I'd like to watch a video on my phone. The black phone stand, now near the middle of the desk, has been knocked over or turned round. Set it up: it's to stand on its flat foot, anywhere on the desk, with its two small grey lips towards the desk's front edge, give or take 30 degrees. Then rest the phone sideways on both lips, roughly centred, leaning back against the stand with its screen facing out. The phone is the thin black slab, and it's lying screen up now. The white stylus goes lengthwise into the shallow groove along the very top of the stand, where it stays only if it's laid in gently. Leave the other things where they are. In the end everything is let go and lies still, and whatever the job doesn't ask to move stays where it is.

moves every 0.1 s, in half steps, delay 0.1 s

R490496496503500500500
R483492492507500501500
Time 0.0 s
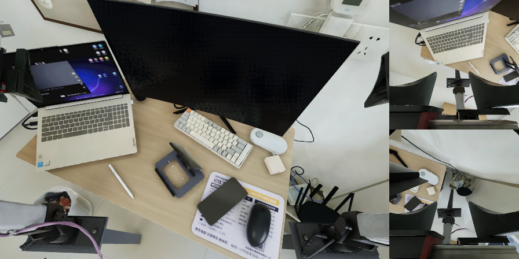C557 R615586324501589545600501496087 L391584329498589546600502501087

R458480480517500502460
R437464471528500505460
R425454463534500510476
R425454463534504513500
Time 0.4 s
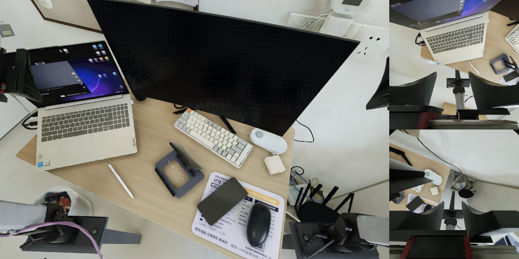C557 R606582321498583555600503499046 L391584329498589546600502501087

R431462468530504515500
R430472470525504518500
R428476468522504518500
R435480472520504516500
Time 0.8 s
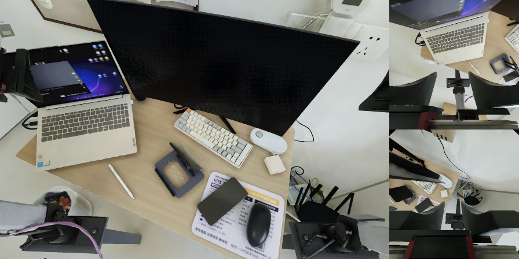C557 R593577315489573567599510504045 L391584329498589546600502501087

R436488475517504514500
R434498477514502508500
R439504481511502505500
R442512486507504501500
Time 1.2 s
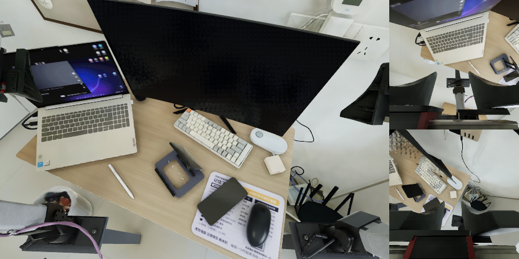C557 R579576310481567571598515513045 L391584329498589546600502501087

R442518489508502497500
R437522491507500496500
R462514497507506496500
R460514498507504496500
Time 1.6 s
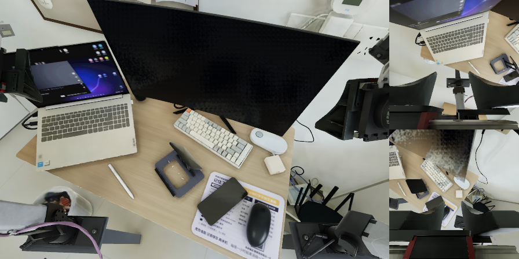C557 R568580306478567571597512520045 L391584329498589546600502501087

R448518497508500494500
R432526494507496493500
R455518499505500494500
R453520500508500494500
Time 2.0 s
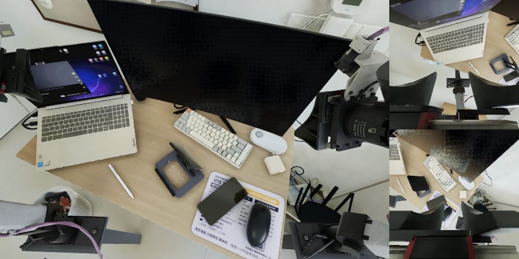C557 R557585305477567570596507526045 L391584329498589546600502501087

R445516495510496495500
R430524490510492493500
R450520495507496493500
R449520496508496494500
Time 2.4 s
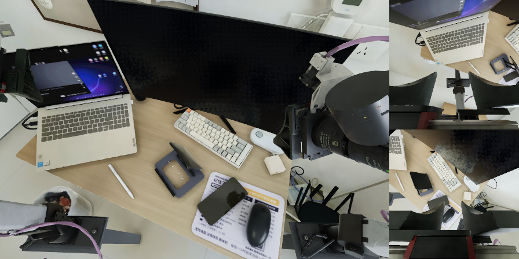C557 R547589302475567570595502532045 L391584329498589546600502501087

R442518495510494495500
R428526490510490493500
R449522493507494493500
R449522493508494494500
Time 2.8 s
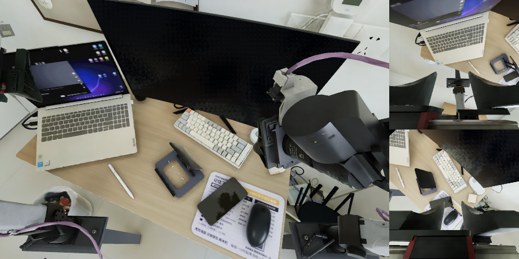C557 R536594300472566570592498539045 L391584329498589546600502501087

R440518491511492497500
R427526487511488494500
R450524492508492491500
R450522492510492490500
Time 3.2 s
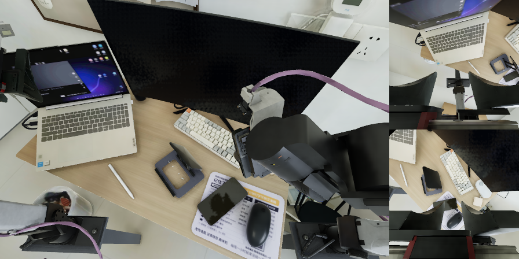C557 R526598298469564570589495545045 L391584329498589546600502501087

R439518492512490493500
R423520488514486494500
R443508493513490495500
R443502493513488498500
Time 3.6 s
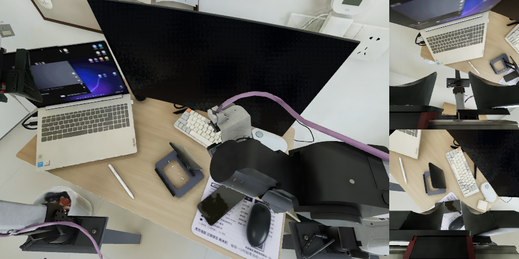C557 R516605295468564570586488550045 L391584329498589546600502501087

R430498492514488500500
R416504487516484498500
R437500491513488498500
R437498491513488498500
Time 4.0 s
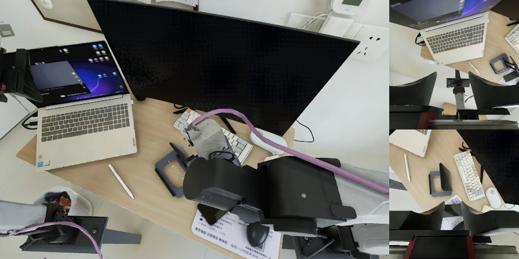C557 R506610293464562569581484556045 L391584329498589546600502501087

R426494491514486502500
R410502487516484501500
R437502491514488497500
R438504494513488498500
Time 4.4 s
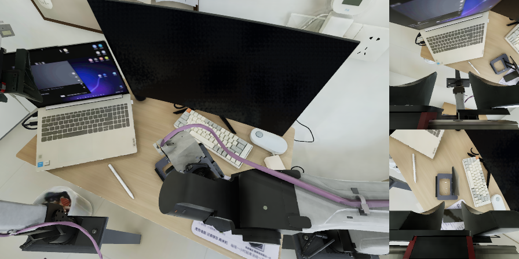C557 R495614291460560569576480562045 L391584329498589546600502501087

R428500492514488505500
R415508491516486507500
R421526494514490505500
R425536504513494509500
